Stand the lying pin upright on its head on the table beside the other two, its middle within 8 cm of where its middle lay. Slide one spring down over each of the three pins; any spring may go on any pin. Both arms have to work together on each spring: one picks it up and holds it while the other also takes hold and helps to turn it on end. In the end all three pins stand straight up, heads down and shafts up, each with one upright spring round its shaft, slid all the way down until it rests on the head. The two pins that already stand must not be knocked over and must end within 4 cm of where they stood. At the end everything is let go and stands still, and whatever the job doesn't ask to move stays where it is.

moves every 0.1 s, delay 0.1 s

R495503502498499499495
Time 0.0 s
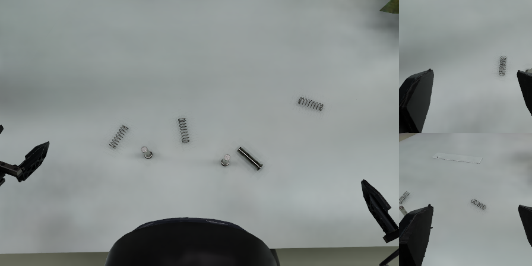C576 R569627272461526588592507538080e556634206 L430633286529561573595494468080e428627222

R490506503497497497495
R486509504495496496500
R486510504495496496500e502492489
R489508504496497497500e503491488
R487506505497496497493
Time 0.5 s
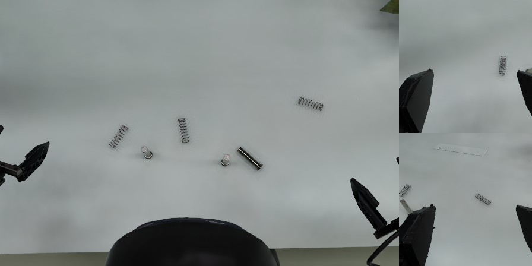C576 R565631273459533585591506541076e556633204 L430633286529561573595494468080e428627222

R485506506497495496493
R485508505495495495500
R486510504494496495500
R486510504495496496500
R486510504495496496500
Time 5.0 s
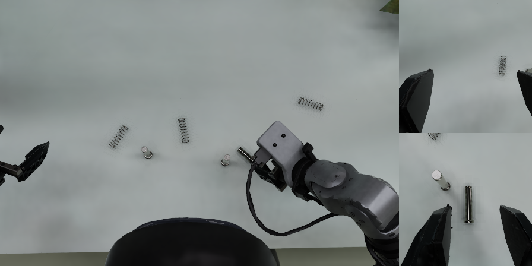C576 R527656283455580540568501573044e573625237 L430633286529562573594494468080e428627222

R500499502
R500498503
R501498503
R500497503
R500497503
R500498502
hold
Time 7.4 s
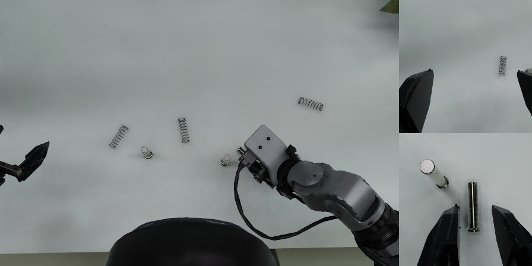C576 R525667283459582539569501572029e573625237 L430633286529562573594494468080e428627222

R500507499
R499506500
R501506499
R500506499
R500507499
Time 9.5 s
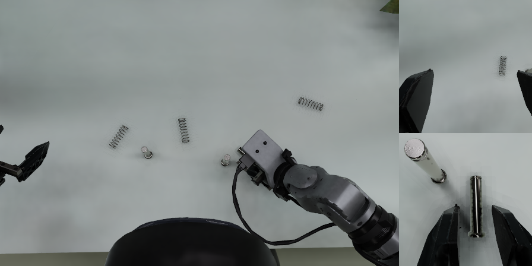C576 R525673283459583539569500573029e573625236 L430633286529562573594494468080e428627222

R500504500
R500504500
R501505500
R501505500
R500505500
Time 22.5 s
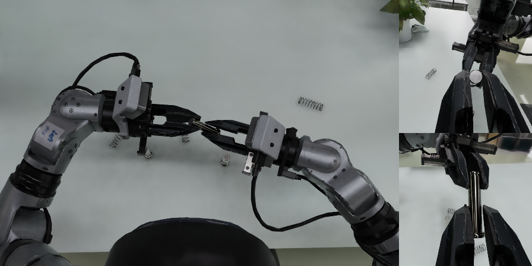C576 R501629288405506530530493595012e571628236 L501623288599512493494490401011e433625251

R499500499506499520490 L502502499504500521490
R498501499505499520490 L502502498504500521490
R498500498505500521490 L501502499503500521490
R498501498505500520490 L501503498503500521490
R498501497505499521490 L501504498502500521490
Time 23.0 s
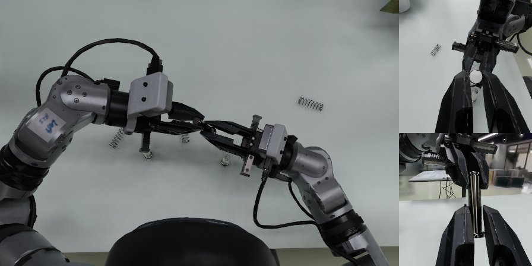C576 R500628288408473530532496595012e561636232 L502623288590544495496496400011e432615257

R498501497505499520490 L501503499503500521490
R498501498502499513490 L499504499500500514490
R498501497501499506490 L499503499499500506490
R498500498 L498502500
R498498498
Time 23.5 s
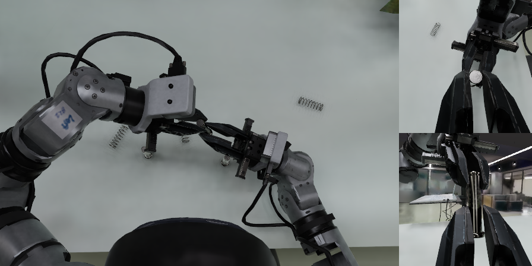C576 R500629288414458528532497595012e554640232 L503624287580559496496498400011e434609262

R498498498
R498498498
R498498499
R498498499
R499498499
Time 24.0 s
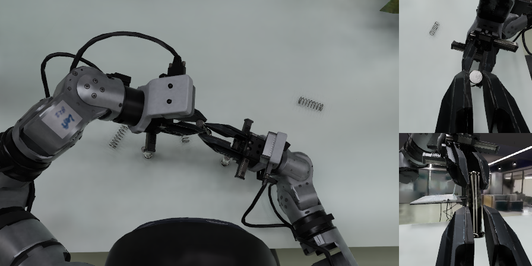C576 R500629288414457528532498595012e554640232 L502624287580559495496497400011e434609262

R499498499
hold
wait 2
R500500499500500500521
R500500499500500500521
R500501500500500500516
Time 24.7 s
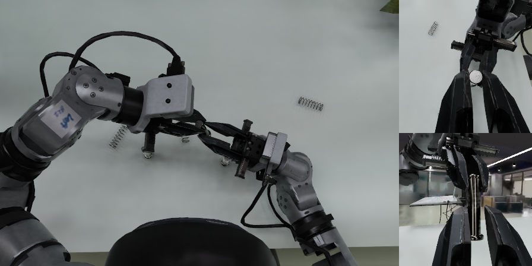C576 R500627287415455528532497595029e553640232 L502624287580559494496495400011e434609262

R499504501 L501499502
R499504500
R500502500
hold
R505503498
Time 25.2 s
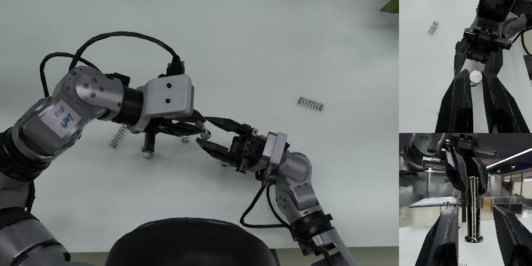C576 R500628288415456528532498595031e554640232 L502624287580559494496496400011e434609262

R511505497
R516506496
R518504497
R518504496
R518504496
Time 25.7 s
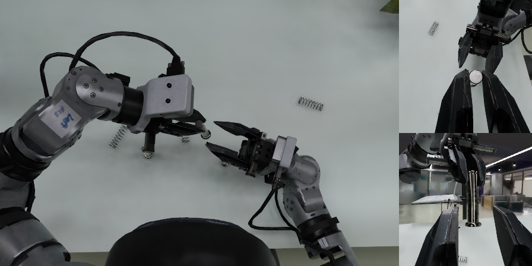C576 R505630286414457528532498595031e556640230 L502624287580559495496496400011e434609262

R513503498
R513503501498501497500
R515505503497501493500
R517506503496501491500
R515504504496501492500
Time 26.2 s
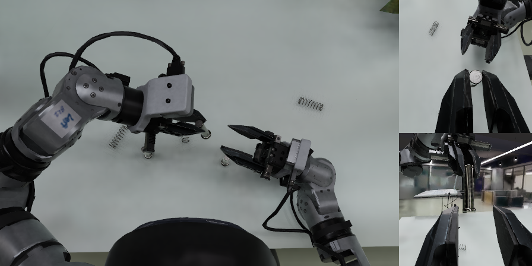C576 R510633286411464528531498595031e560638229 L502624287580559495496496400011e434609262

R513503505496501493500 L505503498500500501490
R511502505497501494500 L509507497500501502490
R511502506497502494500 L512510495500502503490
R511502506497502494500 L512511495500501503490
R511502506497502494500 L512511495501501503490
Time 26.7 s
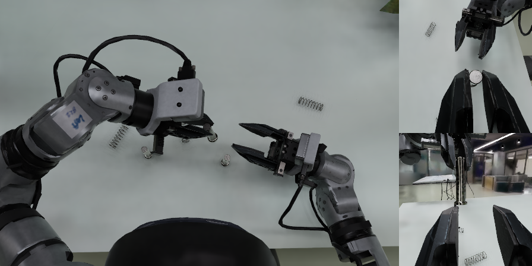C576 R515635287408475530531499595031e564635229 L506626286579561493494496400011e436610264

R511503506497502494500 L512512496501501503490
R509501505498502496500 L508508498
R508500505499501496500 L508508498501500503490
R508500505499501496500 L509509498501500503490
R510501506498501495500 L512511496501501503490
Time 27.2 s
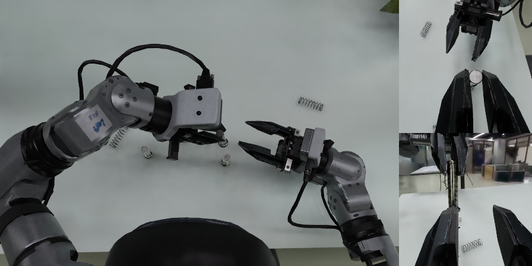C576 R517636289406483531531500595031e567632230 L511630284577563492493497400011e440612267

R510501506498502495500 L511512496501501503490
R510500506498502495500 L511511497501501503490
R510500506499502495500 L512511496501501504490
R510500506499502495500 L512511497501501504490
R510500507499502495500 L511512497501500504490
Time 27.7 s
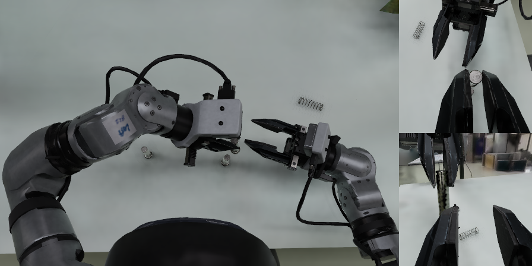C576 R520638290405492531531501595031e570630231 L517634282574566491490497401011e445614269

R511500507499502495500 L511512498501500503490
R510500507499502495500 L512511497501501503490
R511501507498502495500 L512511497501501503490
R511501507498502494500 L512511498501501503490
R511500507499502494500 L512511498501501503490
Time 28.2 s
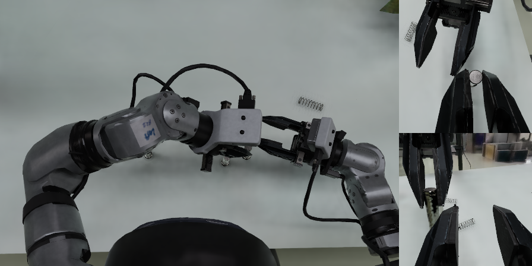C576 R522639291405500531531502595031e572628232 L522639281572569490488497401011e451615271

R511500507499502494500e503497501 L512511497502501503490
R511500507499502495500 L512511496502501503490
R511500507499502495500 L512511497501501503490
R511500506499501494505 L511512498501501503490
R513501507499502493505 L510514498501501503490
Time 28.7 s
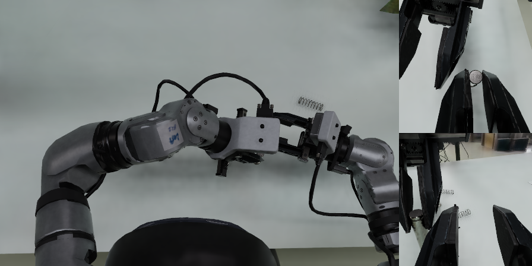C576 R525641293406508532532502595033e573626233 L528643279569572489487497401011e457617272

R513501507499502493500 L509514498
R512501507498502494500 L509514498502501502490
R512500507498502494500 L509515497
R513500507498502494500 L510515496501501502490
R513501507499502493500 L509516497
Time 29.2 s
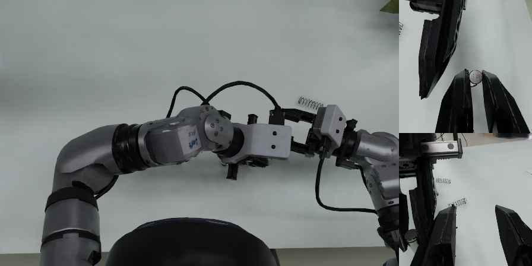C576 R528642294407518532533502594036e575624234 L531649279566574489486499401011e460618272

R510500506500502495500 L506511498
R510500506499502495500 L503512499
R511500507499502494500 L502514499
R513500508498502493500 L502517498
R513501508498502493500 L502517498
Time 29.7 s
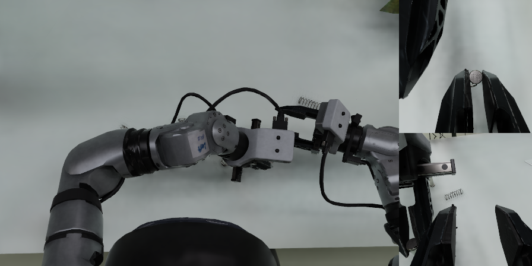C576 R531644296409526532533502594036e576621235 L533655279565575490486499401011e462621271

R513502507498502493500 L502517497
R513502507498502493500 L502517497
R512501506498502494500 L502514497
R515502507497502492500 L502508498
R518503509497502490500 L502503497
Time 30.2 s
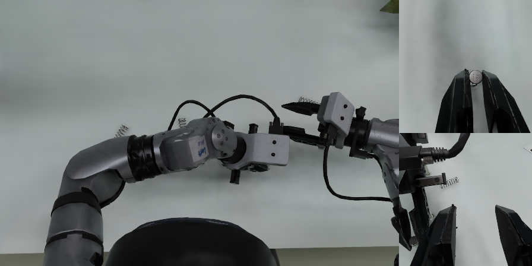C576 R534646298412536531534502594036e577619238 L533662279565575490486499401011e461624270

R520504510496502488500 L502501496
R518503509497502490500 L502500496
R518503508496502489500 L502500496
R519504509496502489500 L502500496
R521504510496502488500 L502500497
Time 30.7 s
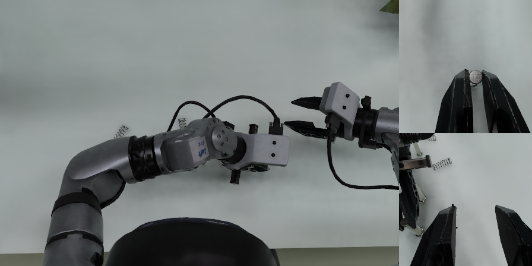C576 R540648301419552528534502594036e578615241 L533662278565575490486499401011e462624269

R519503509497503490500 L501499498
R520503508497503489505
R520503509496503488505
R521503510496502488500
R520503508496503489500
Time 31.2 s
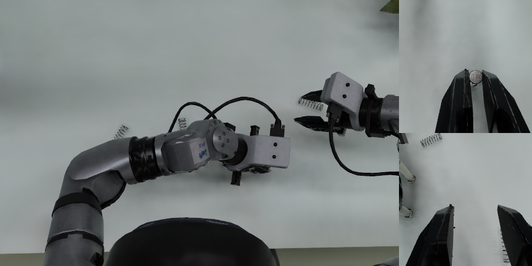C576 R546651304429566525534502594040e578612246 L533662278566575490485499401011e462624269

R520503508496503489500
R520502509496503489500
R521502510497503489500
R520503508497503490500
R518502507497502490500
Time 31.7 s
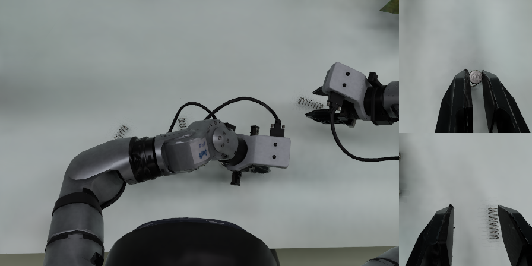C576 R552654306441578521536502593040e577610250 L533662278566575490485499401011e462624269

R516501508497502491500
R515501507497502492500
R514501507498503493500
R513500506499503494500
R512499506499503494500
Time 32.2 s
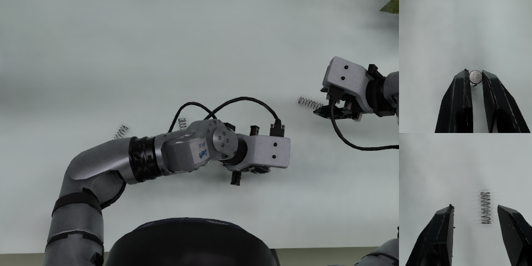C576 R556656308450585517536502593040e575609254 L533662278566575490485499401011e462624269

R510498506499502496500
R509497506499502496500
R510498506500502496500
R510497506500502496500
R509497506500502496500
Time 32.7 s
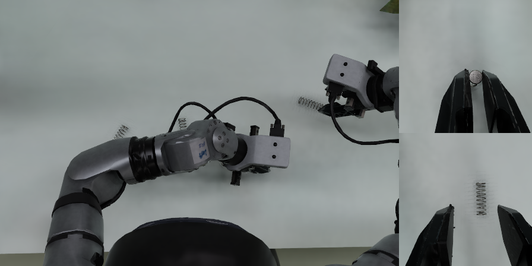C576 R559657309456588515537503593040e574608256 L533662278566575490485499401011e462624269

R509497506500502496500
R509497506500502496500
R509497506500502496500
R509497506500502496500
R508497506500501496500
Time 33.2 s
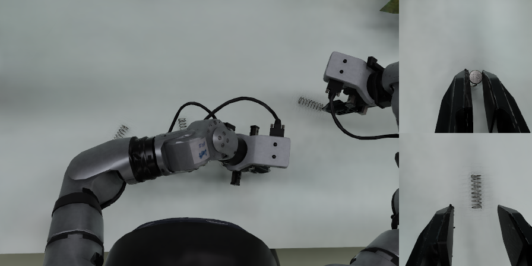C576 R561658310461591513537502593040e572608258 L533662278566575490485499401011e462624269

R508497506500501497500
R509497505500502497500
R508497504500502498500e500492503
R505496504e501493502
R503495503
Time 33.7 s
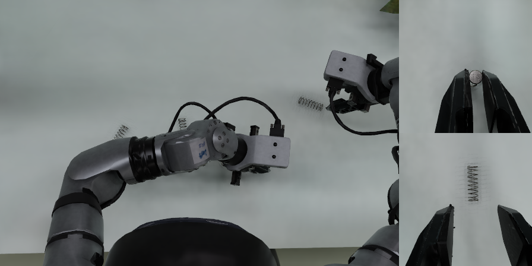C576 R563658311465593510536503593040e571607260 L533662278566575490485499401011e462624269

R504495504502502500500
R504494504503502500500
R505494504503503500500
R503495504
R501497503
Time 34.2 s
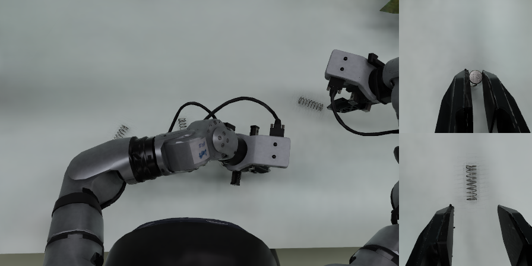C576 R563658311466593512537502593040e571606260 L533662278566575490485499401011e462624269

R501498502
hold
L500502500
L500504500
L500506500
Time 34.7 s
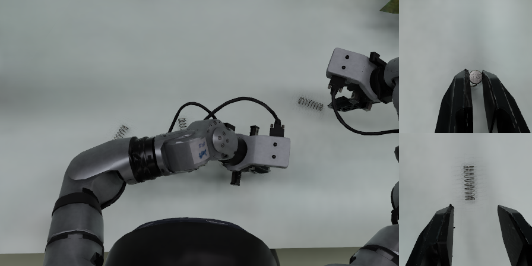C576 R564657312465593513538501592040e571606260 L533662278566574489485499401011e462624269

L500507501
L500508500
L500508500
L500507500
L500507500
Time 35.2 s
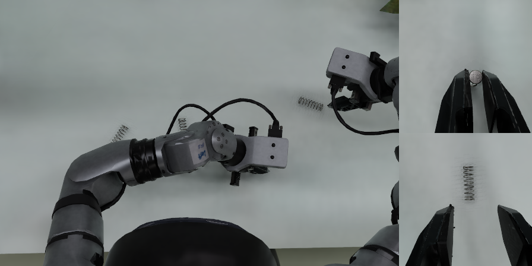C576 R564657312466593513538501592040e571606260 L534664278567574490486499401011e461625269

L500500500500500500490
L500500500
hold
hold
L500501500500500500522
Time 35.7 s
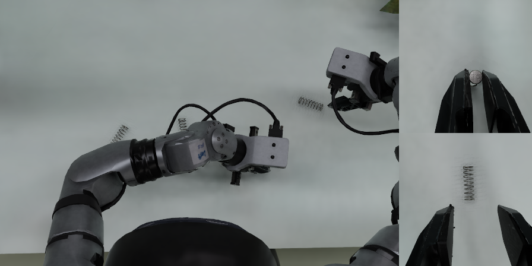C576 R564657312466593513538501592040e571606260 L534664278567574490486499401011e462625268

L500501500500500500522
L500501500500500500517
hold
hold
hold
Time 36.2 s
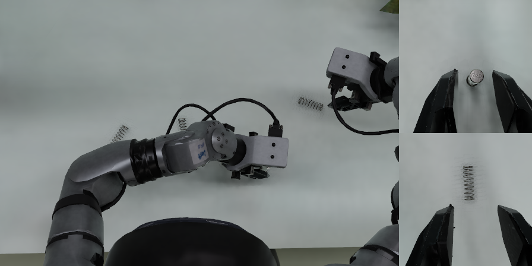C576 R564657312466593513538501592040e571606260 L534664278567574490486499401032e461625269

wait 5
R499503499499499498500 L497495500
R499506499498499497500 L495489501
R498509499498499495500 L494484501
R497511499497499495500 L493481503
R497511499497499495500 L493481502
R497510498497499496500 L494485502
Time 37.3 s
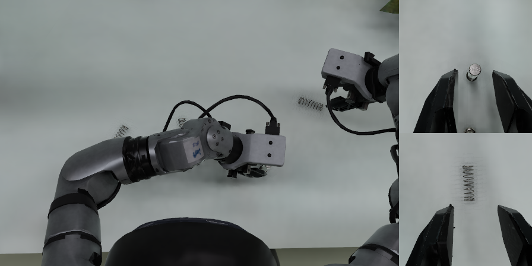C576 R563659312470595512538501593040e570606261 L531659279566574490486500401032e459623269

R499511498497499495488 L494485503500499498500
R498514499497498494488 L492485505499498496500
R497517499497498494493 L491483506499498495500
R499517498496499493500 L491484505499498494500
R498514498497499494500 L493486503499498495500
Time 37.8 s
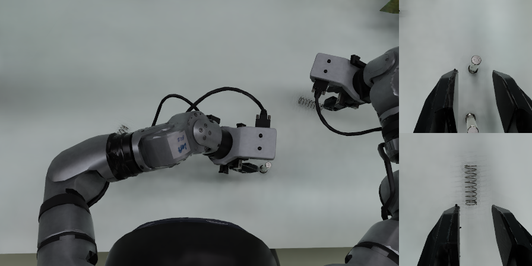C576 R562664312476597508537501593029e568608263 L527654280570571491488499401032e455622269

R499515498498499496500 L494489504499498494500
R500517499 L493491505498497493500
R499520498 L492492507498496493500
R500521497 L492491507498496492500
R501520497 L493491506498497492500
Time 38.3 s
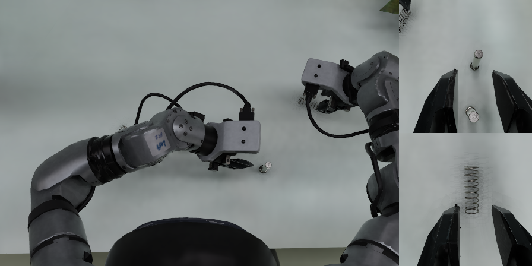C576 R561670312479597508537500593029e565610264 L524652282576565493493497400032e449623266

R500516497 L495492505499498493500
R502510496 L494491506499497492500
R501506496 L490491508498495491500
R499505497 L488490510497494489500
R499504497 L491488508498496490500
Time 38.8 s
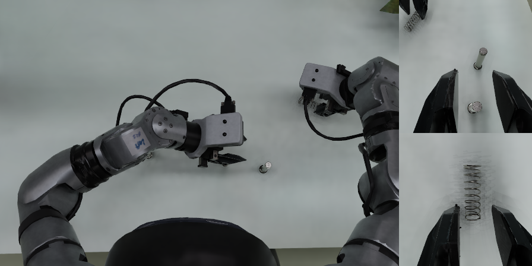C576 R562673312479597508537500593029e564612265 L520650284583556496499494400032e444625262

R499504497 L490488509499496490500
R499503497 L489489510498495490500
R500503498 L487489511497494488500
R500502498 L490490510498495490500
L489489510498495490500
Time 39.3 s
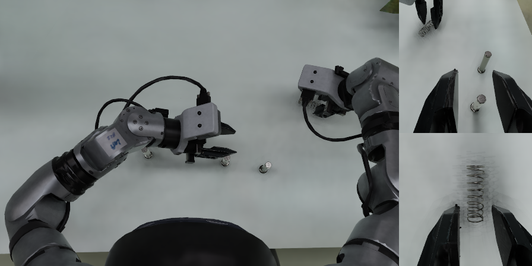C576 R562674311480598507536501593029e564612265 L515647287590543500505490401032e439627256

L488489510498495490500
L485490511497494489500
L488490510498495490500
L488490509498495490500
L487490510498495490500
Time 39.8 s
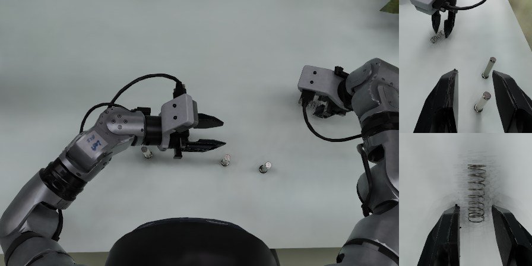C576 R561674311480598507536501593029e564612265 L510645290595530505510486402032e437629251

L485489511498494489500
L487491510498495491500
L487490510498495491500
L486490510497495490500e500506491
L485491510497494490500e501507490
